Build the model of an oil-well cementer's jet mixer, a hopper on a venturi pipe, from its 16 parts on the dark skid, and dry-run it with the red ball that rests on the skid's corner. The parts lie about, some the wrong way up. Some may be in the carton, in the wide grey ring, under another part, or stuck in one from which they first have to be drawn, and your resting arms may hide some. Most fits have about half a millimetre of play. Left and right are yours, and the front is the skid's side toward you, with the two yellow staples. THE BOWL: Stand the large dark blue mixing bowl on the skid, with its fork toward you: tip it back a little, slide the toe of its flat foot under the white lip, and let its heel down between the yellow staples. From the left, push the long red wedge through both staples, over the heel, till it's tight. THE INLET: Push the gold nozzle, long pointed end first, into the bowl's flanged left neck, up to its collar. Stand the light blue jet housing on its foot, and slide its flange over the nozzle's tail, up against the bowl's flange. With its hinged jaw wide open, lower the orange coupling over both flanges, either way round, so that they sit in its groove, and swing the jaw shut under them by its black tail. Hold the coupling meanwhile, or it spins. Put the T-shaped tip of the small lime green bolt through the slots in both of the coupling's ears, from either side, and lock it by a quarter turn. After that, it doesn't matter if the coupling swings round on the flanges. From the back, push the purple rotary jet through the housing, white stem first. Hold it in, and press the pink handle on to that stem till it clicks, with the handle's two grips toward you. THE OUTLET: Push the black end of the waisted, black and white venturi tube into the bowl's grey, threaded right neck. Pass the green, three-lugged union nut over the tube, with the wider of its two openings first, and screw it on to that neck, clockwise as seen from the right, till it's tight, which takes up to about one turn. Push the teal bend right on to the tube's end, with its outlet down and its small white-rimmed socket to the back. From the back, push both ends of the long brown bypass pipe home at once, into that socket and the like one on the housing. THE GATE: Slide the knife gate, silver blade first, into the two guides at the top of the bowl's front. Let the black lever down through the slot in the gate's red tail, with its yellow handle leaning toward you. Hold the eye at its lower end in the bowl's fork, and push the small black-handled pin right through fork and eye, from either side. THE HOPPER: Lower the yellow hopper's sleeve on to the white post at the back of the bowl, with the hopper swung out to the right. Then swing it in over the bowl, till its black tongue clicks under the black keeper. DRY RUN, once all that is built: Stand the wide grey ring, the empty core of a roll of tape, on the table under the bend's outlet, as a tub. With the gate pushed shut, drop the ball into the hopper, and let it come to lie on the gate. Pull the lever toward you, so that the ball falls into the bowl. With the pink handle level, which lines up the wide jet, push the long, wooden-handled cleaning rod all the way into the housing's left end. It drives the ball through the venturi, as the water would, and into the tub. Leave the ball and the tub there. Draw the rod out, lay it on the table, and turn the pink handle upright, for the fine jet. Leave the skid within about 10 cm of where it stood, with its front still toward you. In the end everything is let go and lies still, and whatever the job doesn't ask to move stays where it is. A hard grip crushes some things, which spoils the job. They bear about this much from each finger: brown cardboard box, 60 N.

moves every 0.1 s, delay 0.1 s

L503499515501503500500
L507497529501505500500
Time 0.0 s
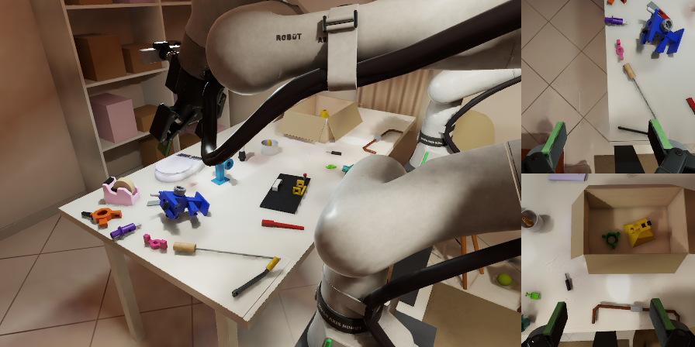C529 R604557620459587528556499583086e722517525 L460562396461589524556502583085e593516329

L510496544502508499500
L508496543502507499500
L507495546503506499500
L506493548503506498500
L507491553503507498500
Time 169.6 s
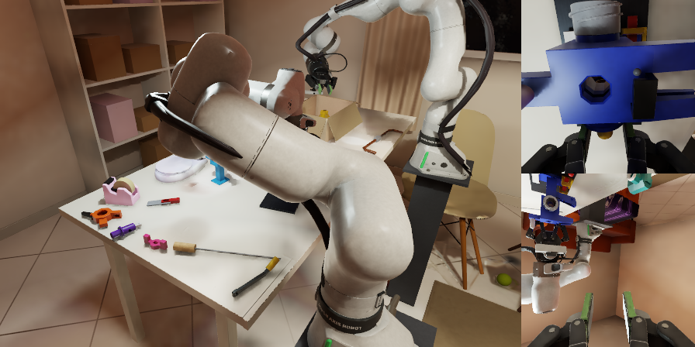C529 R562585583508535407599511513032e642501591 L518634496497600498594502465034e474536391

hold
hold
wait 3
L499492499
L500484499
L501469499e500494493
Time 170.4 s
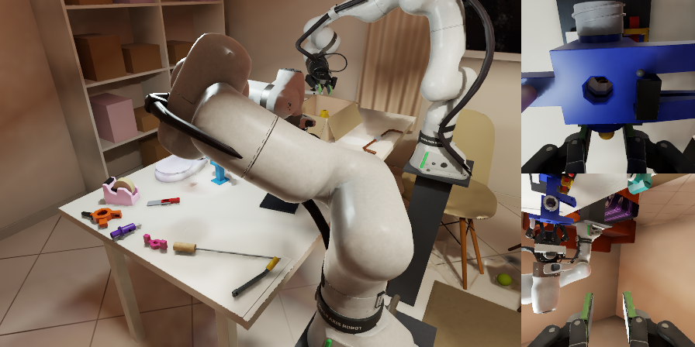C529 R562585583508535407599511513032e642501591 L518633497496600499594503466033e474536391

L502457498e502489491
L504459498
R491504494505499502534 L491470491
R482507489509499505534 L477482482497500498500
R473510483513498507532 L464490475496501498500
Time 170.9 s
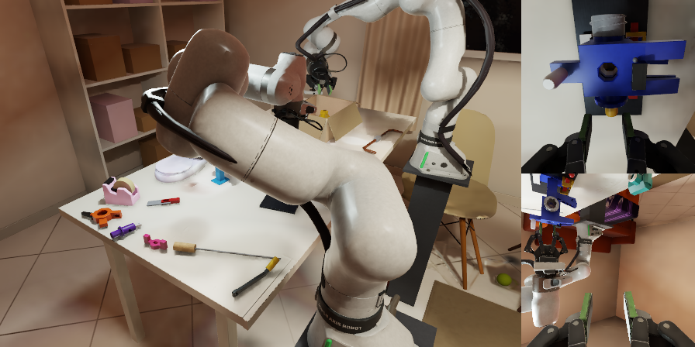C529 R561585583508536407598512513038e641501591 L516622497495600502594505467033e473534387

R478506484511498507524 L470493476497502497500
R477504483512498507516 L471493473497503497500
R477504484514499508507 L472493472497503497500
R474506484515499509500 L470492471497504497500
R481505486513499507500 L478493475498504497500
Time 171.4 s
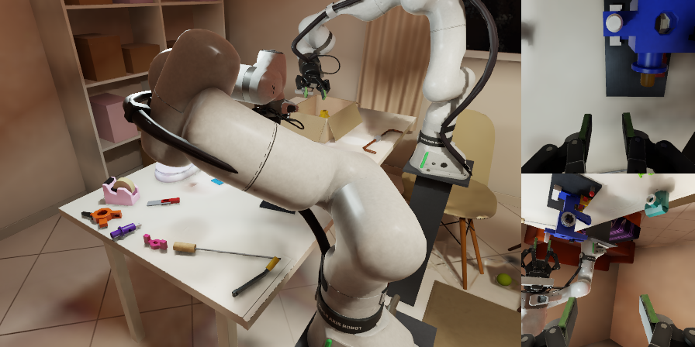C529 R550589577505549413597518516066e640500587 L501620491495600501595505469033e470534378

R483506485513498507500 L477493474498504497500
R482508485514498507500 L476493473498504497500
R480511483516498508500 L471493472498504496500
R486509486514498506500 L478494476498504496500
R486509486515497506500 L477494475498504496500
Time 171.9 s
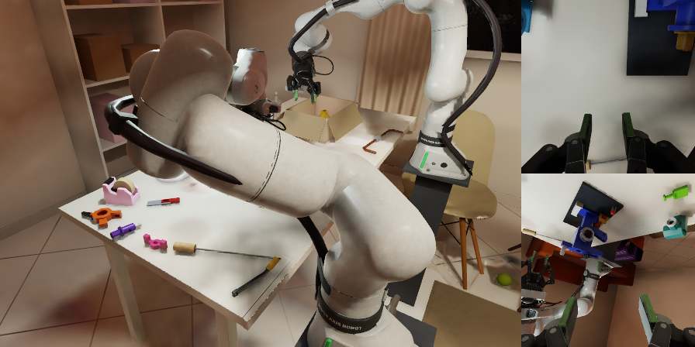C529 R540592571500561421595525520066e639499582 L487618484494600501595506469033e469533367

R484510487516497507500 L477494474497504496500
R481511486518497507500 L473493473497504496500
R486509488515497506500 L480494477498504496500
R485508487515497505500 L478493477498504496500
R483509488516498505500 L476493477498504496500
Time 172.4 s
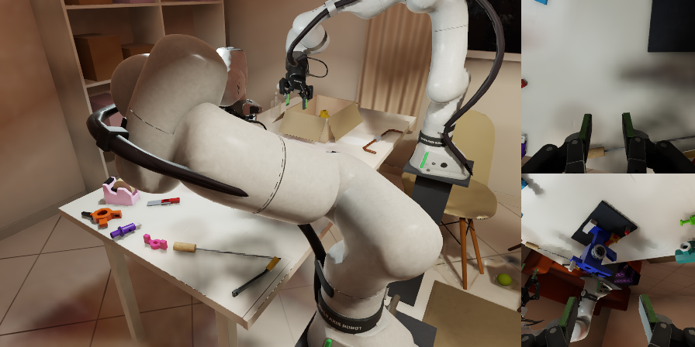C529 R531596565496572431591530527066e638498578 L473616477495600501595505469033e468534358

R480510487517498506500 L471492475498504496500
R484508488514499504500 L478493480498504496500
R483508487514498504500 L475492480499503496500
R481509488515498505500 L473492480499504496500
R476511487517498506500 L469491478499504496500
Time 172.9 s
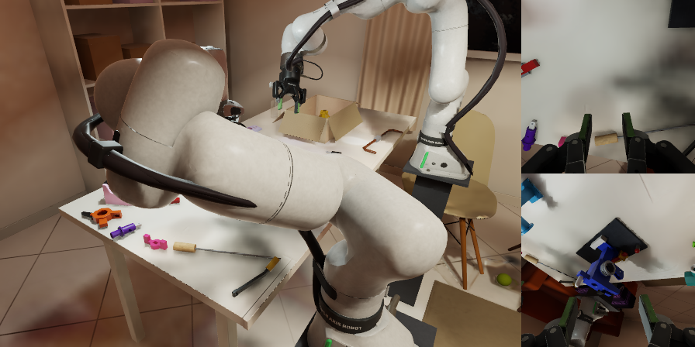C529 R522599560492581443588533534066e636498575 L461615470495600500595505469033e468534350

R480509488514498504500 L476492482499504496500
R478510486514498504500 L474492482499504495500e503498488
R475511487514498505500 L473492482499504495500e503498490
R470511486515498506500 L468492479498504496500
R474509488512498504500 L475493483498503496500
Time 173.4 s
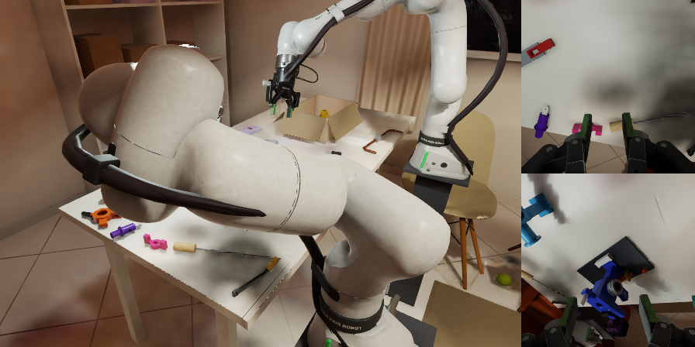C529 R515602554487590457585532543066e633499571 L448612463496600501595505468033e468535344

R472508487512498504500 L474494482498503496500
R469508488514498505500 L473495482498504495500
R465509487515498506500 L468495480499504495500
R470508489512498505500 L475496484499504495500
R470508488512498505500 L474495483499503495500
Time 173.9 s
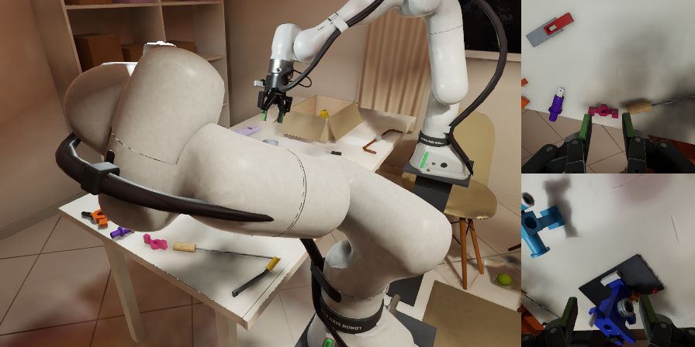C529 R506605548483594472581530551066e628502569 L434610456495600500595505468033e469536341

R468509489514498505500 L473495483499504495500
R464509488516497505500 L468494481499504495500
R469507489512498504500 L475495485499504495500
R467507488512498505500 L473495484499504495500
R465508489514498505500 L472494484500504495500
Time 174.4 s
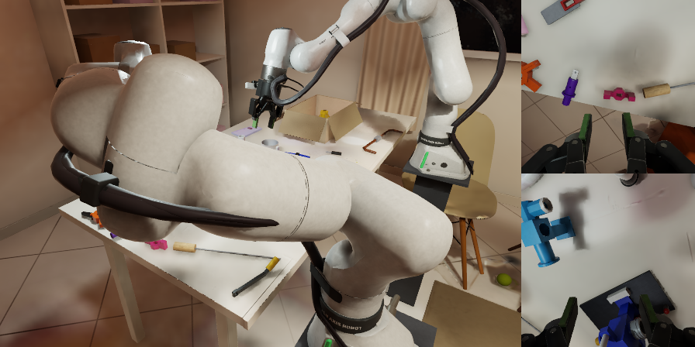C529 R497609542479597486577525558066e622506565 L421609449496600500595504468033e469537338

R462509489516497506500 L467493482500504495500
R468507489512498505500 L474494486500503495500
R464509486514498505500 L486496492500503496500
R459509485517497506500 L498497498500504496500
R460509487517497506500 L505498501499504496500
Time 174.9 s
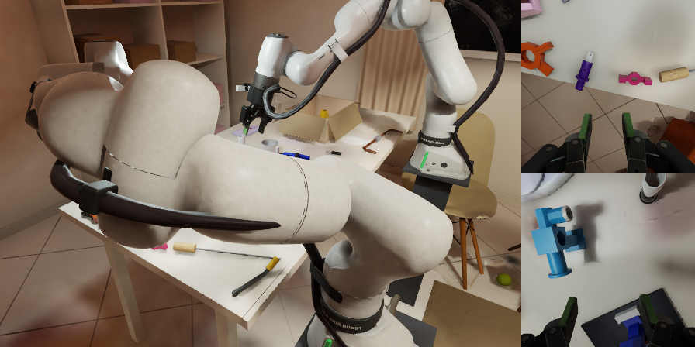C529 R488612537474597501574519565066e615512559 L410607443497600501595503469033e469538337

R458510483518497505500 L506498502499504496500
R459510485518498504500 L506497502499504496500
R460509487518498504500 L506497502499504496500
R468506493513499503500 L504497502499503497500
R471505495511500503500 L502498501
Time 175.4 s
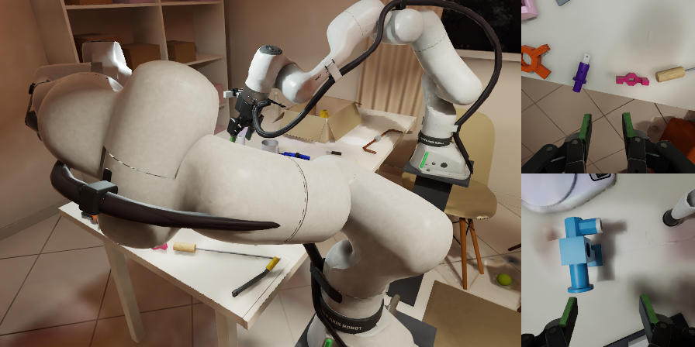C529 R476616529467593518569510572066e607522549 L411607443500600501594501467033e469539338

R474503499511500502500
R475501500511500502500
R478501499510500502500 L499499498
R481501499508500502500 L499499497
R483501500507501502500 L499499498
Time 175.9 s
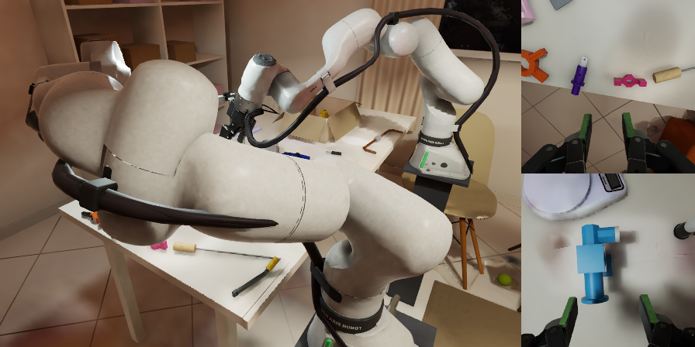C529 R470618526465590527567504574066e602530544 L411607444501600501594499465033e468538339

R484500502507501502500 L499499498
R485500502507501502500
R485500502507501502500
R488499503506501502500
R491498504505501501500
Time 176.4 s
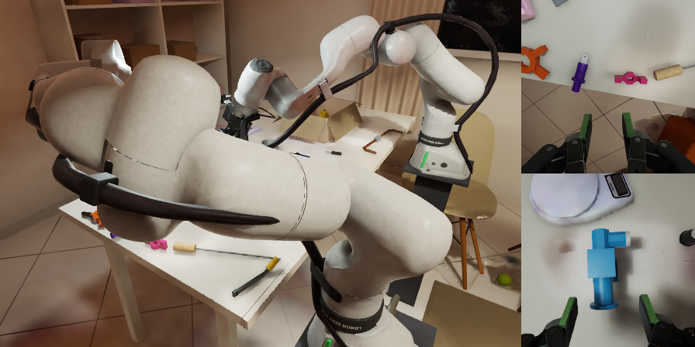C529 R466619524463588531566501575066e600535541 L411607443500600499594500466033e469537339

R493498506504502501500
R495497507503502501500
R495497508503502501500
R496497507503502501500
R497498506
